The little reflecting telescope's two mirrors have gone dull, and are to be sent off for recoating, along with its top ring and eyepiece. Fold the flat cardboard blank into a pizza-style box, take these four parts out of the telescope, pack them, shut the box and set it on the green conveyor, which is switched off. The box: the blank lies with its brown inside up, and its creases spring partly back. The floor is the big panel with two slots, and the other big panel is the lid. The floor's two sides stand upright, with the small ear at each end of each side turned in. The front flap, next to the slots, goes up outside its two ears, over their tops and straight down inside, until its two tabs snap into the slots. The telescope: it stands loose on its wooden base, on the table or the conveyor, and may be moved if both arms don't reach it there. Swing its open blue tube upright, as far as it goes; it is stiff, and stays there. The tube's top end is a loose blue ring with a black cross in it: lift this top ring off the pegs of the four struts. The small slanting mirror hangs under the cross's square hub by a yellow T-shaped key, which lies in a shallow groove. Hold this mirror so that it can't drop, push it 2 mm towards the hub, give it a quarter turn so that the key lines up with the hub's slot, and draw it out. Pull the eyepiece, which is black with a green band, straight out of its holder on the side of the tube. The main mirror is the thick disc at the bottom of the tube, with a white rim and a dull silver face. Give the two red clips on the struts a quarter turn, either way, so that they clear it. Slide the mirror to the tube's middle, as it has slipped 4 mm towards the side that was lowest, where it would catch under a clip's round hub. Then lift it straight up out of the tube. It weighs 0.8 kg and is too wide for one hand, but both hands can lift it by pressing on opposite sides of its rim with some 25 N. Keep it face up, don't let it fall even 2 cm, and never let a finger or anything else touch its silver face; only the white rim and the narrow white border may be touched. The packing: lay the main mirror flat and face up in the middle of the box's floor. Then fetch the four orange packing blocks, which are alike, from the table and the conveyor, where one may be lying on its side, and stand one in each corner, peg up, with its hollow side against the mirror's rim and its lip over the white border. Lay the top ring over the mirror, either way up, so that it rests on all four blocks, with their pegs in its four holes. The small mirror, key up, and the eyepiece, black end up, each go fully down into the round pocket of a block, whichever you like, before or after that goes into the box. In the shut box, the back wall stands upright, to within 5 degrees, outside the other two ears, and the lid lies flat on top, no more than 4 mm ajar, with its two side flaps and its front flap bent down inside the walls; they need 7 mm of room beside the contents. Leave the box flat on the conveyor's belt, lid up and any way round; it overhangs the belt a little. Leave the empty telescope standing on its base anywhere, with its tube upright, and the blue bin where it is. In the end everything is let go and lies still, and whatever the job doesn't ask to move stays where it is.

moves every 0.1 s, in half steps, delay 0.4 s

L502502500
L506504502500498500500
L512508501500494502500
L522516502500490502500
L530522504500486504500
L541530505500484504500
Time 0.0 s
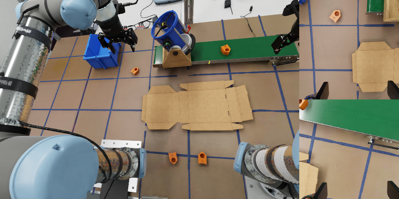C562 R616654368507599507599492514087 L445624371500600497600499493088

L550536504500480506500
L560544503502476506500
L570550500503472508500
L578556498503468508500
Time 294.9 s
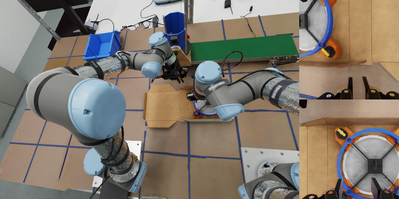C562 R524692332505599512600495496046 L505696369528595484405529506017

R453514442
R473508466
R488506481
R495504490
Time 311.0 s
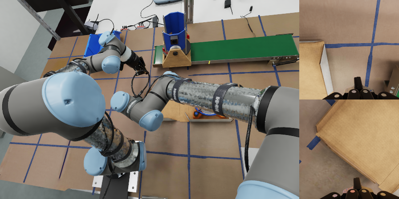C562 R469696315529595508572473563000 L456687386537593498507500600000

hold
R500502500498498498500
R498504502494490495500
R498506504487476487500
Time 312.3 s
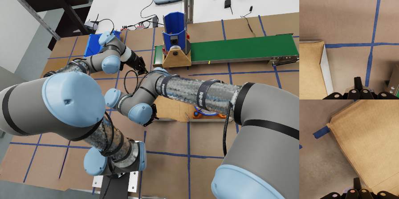C562 R468698317541591502545478586000 L456687386537593497507500600000

R500502502479470490500
R500500502487482493500
R500500500494490497500
hold
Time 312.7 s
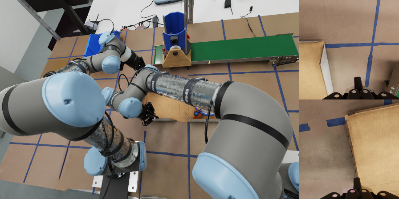C562 R468699318552585497514495599000 L456687386537593497507500600000

hold
hold
hold
hold
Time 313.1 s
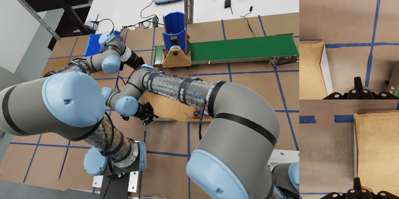C562 R468699318554584496506500600000 L456687386537593497507500600000

R504506500500502500530
R508512501500502500530
R510518501500502500530
R514522501500502500530
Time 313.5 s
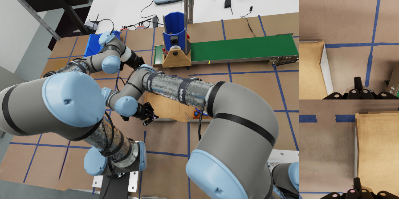C562 R468699318555584497506500600000 L456687386537593497507500600000

R514522501500502500517
R514520499
R512518499
R510516499
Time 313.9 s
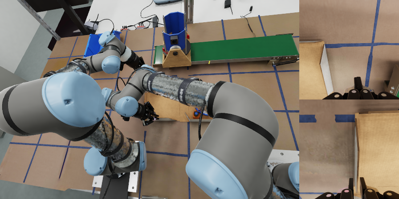C562 R468700318555584497506500600020 L456687386537593497507500600000

R510514501
R508512501
R508512501
R508510501
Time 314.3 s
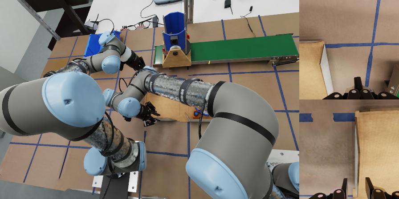C562 R470703318555584496506500600030 L456687386537593497507500600000

R508510501
R506508500
R506508500
R506506500
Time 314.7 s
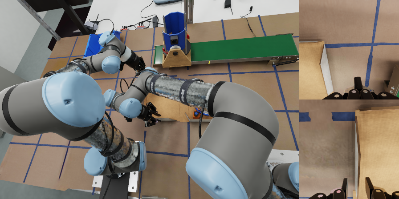C562 R471704318555584496506500600030 L456687386537593497507500600000

R506506502
R506506502
R506506502
R506506502
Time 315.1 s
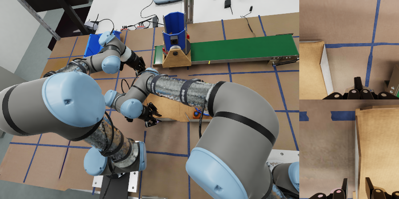C562 R471705318555584496506500600030 L456687386537593497507500600000

R506506502
R506506502
R506506500
R504504500
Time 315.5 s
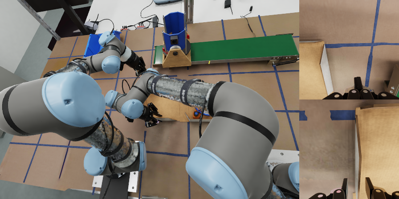C562 R472706318555584496506500600030 L456687386537593497507500600000

hold
R502500502500500502470
R502498502500500502470
R502498502500500500470
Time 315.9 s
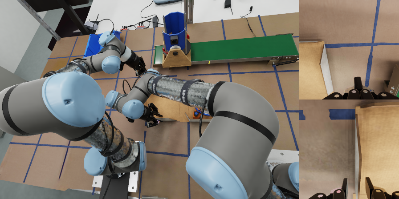C562 R472707318555584496506500600030 L456687386537593497507500600000

hold
R500498500500500500483
hold
hold
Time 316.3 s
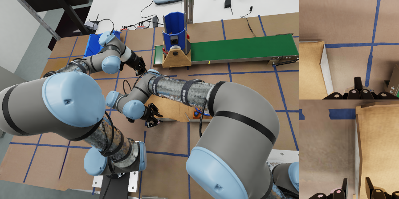C562 R473707318555584496506500600023 L456687386537593497507500600000

hold
hold
hold
hold
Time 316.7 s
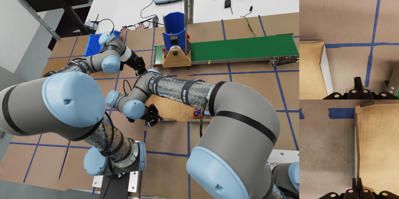C562 R473707318555584496506500600004 L456687386537593497507500600000

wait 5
R504490500501500510496 L500500500500500500540
R508480499501500518496 L500500500500500500540
R514470499502500526496 L500500500500500500540
R514470499502500526496 L500500500500500500540
R516468499502500528496 L500500500500500500540
R518466499502500530496 L500500500500500500540
R518462499503500532496 L500500500500500500530
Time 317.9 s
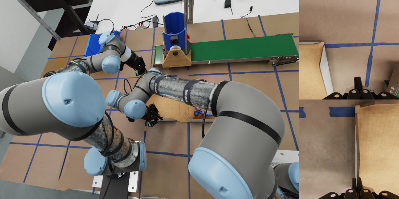C562 R473705318551586497506500600004 L456687386537593497507500600009

R516466499502500528496 L500500500500500500530
R518464499502500530496 L500500500500500500525
R518464499500500530496 L500500500500500500513
R518462499501500532496
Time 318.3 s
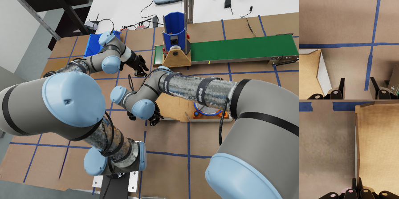C562 R475701318540592498506500600004 L456687386537593497507500600045

R516466499500500528496
R520468498502500530496
R524468498503500532496
R528468498503500534496
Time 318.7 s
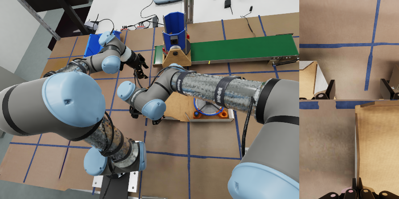C562 R476697318530596498506500600004 L456687386537593497507500600070

R526474498502500528496
R528474498502500530496
R530474498502500530496
R532472497503500532496
